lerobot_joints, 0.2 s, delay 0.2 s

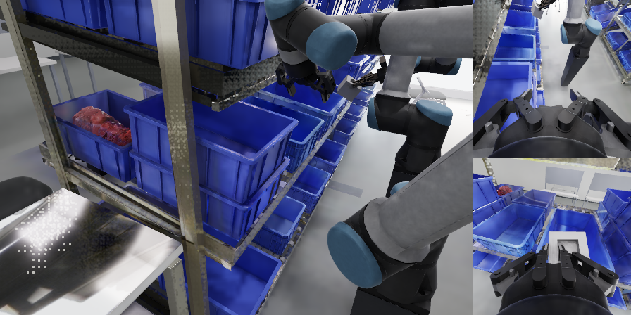R joints -272 -77 122 -114 -27 -122, 343 -734 289, 90 15 -42, 21 -97 12, 20. L joints -209 -117 124 -114 -123 61, 307 130 463, -5 -60 -80, -100 9 0, 85. Camera 61 903 708, 46 -75 -48, -86 -52 0
{"right_j1.pos": -271.6, "right_j2.pos": -76.5, "right_j3.pos": 122.2, "right_j4.pos": -114.0, "right_j5.pos": -27.1, "right_j6.pos": -121.5, "right_grip.pos": 24, "left_j1.pos": -208.9, "left_j2.pos": -117.0, "left_j3.pos": 123.7, "left_j4.pos": -113.6, "left_j5.pos": -123.3, "left_j6.pos": 61.1, "left_grip.pos": 100}

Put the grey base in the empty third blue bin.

{"right_j1.pos": -270.1, "right_j2.pos": -75.3, "right_j3.pos": 121.6, "right_j4.pos": -117.7, "right_j5.pos": -26.5, "right_j6.pos": -118.5, "right_grip.pos": 0, "left_j1.pos": -208.9, "left_j2.pos": -117.0, "left_j3.pos": 123.7, "left_j4.pos": -113.6, "left_j5.pos": -123.3, "left_j6.pos": 61.1, "left_grip.pos": 100}
